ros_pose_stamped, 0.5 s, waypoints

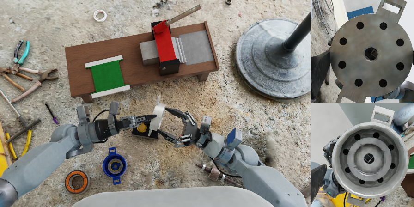R 340 -25 266, 45 87 21, 81 -30 -51, 100. L 349 -9 269, 17 -98 13, -24 9 97, 86. Camera 104 7 1197, 29 -2 -96, -5 -100 0
right_pose: {position: {x: 0.3403, y: -0.0246, z: 0.2663}, orientation: {x: -0.605, y: -0.167, z: -0.531, w: 0.569}}
right_gripper: {position: 0.1004}
left_pose: {position: {x: 0.3488, y: -0.0090, z: 0.2692}, orientation: {x: 0.658, y: -0.019, z: 0.147, w: 0.738}}
left_gripper: {position: 0.0859}

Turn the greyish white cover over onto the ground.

right_pose: {position: {x: 0.3443, y: -0.0173, z: 0.2684}, orientation: {x: -0.599, y: -0.168, z: -0.536, w: 0.571}}
right_gripper: {position: 0.0971}
left_pose: {position: {x: 0.3485, y: -0.0093, z: 0.2686}, orientation: {x: 0.657, y: -0.019, z: 0.147, w: 0.739}}
left_gripper: {position: 0.0448}
